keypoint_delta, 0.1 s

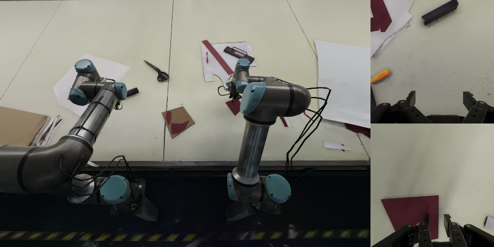R 312 1054 839, 0 100 1, -36 -1 93, 31. L -434 877 633, 0 100 0, 100 0 1, 88. Camera 1083, -1 85 52, 100 1 0

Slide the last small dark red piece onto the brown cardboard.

R500504499499500505502500496 L500500500495500500504500500
